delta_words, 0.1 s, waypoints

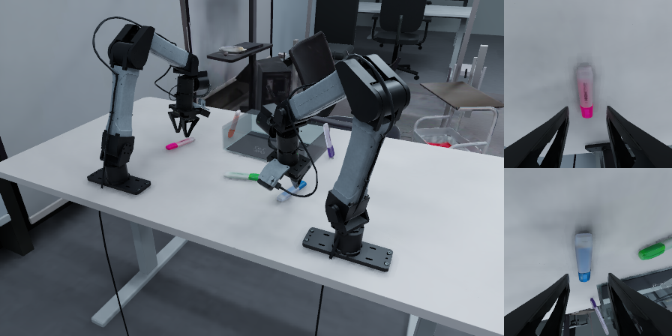R 102 563 937, 9 94 33, -76 -15 63, 53. L -252 563 1281, -13 99 -11, 70 2 -72, 54. Camera 616, 0 49 87, 100 1 0

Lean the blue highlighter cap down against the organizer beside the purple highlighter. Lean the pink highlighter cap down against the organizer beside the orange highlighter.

R right 1 down 1 tipaway 0 open 1 L left 2 up 3 away 1 tipaway 1 close 1
